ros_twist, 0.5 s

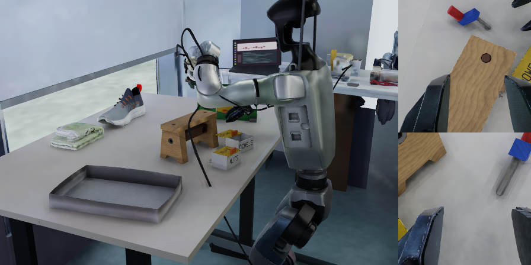R 296 -160 67, 66 44 -60, 53 -85 -4, 45. L 321 7 212, 30 -66 -69, -94 -31 -11, 33. Camera -339 1240 549, 45 -83 -33, -88 -47 0

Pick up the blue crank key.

right_twist: {linear: {x: 0.072, y: 0.003, z: 0.004}, angular: {x: -0.08, y: 0.09, z: -0.52}}
right_gripper: {position: 0.040}
left_twist: {linear: {x: 0.001, y: 0.000, z: 0.000}, angular: {x: 0.00, y: -0.01, z: 0.01}}
left_gripper: {position: 0.034}
